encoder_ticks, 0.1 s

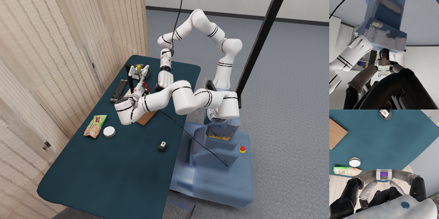R joints 125 -63 -30 -78 81 -75 197, 302 155 368, 26 38 -89, -51 83 21, 23, tips 14 95 118, 4 119 150, -8 77 94, -25 82 78, -43 76 77. L joints -77 -45 13 -51 -36 -86 69, 341 179 364, -81 -41 -41, 52 -83 -21, 27, tips 19 95 117, 44 119 142, 34 76 79, 51 74 70, 61 81 51. Camera 133 785 1053, 15 -63 -76, -97 -24 0
3475,1328,1703,1156,2968,1196,4288,23,14,95,118,4,119,150,-8,77,94,-25,82,78,-43,76,77,1170,1535,2199,1467,1634,1067,2836,27,19,95,117,44,119,142,34,76,79,51,74,70,61,81,51

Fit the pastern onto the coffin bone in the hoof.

3475,1328,1703,1156,2967,1196,4288,0,14,95,118,4,119,150,-8,77,94,-25,82,78,-43,76,77,1176,1509,2198,1528,1631,1037,2818,33,19,95,116,44,118,142,34,76,79,51,74,70,61,81,51
